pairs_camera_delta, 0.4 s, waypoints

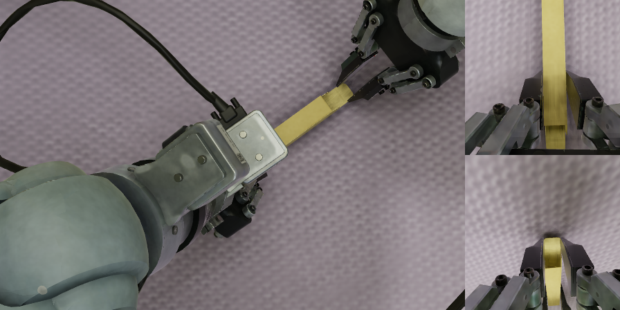R 108 -61 700, -34 34 88, 58 81 -8, 16. L 20 2 697, 39 -19 90, 58 81 -8, 20. Camera 706, 0 -9 -100

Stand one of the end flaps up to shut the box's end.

R: position x=+0 y=-1 z=+3 grip=+7 | L: position x=-1 y=+0 z=+0 rotation rx=+0.0 ry=-0.4 rz=+0.0 grip=-3
